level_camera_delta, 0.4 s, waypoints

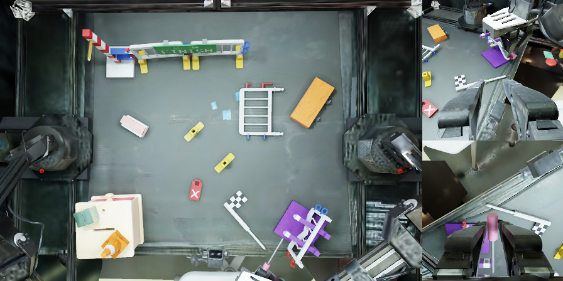R 113 716 -318, 1 100 1, -86 1 51, 13. L -56 640 -338, 86 28 42, 44 -2 -90, 21. Camera 853, -3 100 2, 100 3 0

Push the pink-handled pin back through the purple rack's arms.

R504519487500501500487 L500500500500500500501
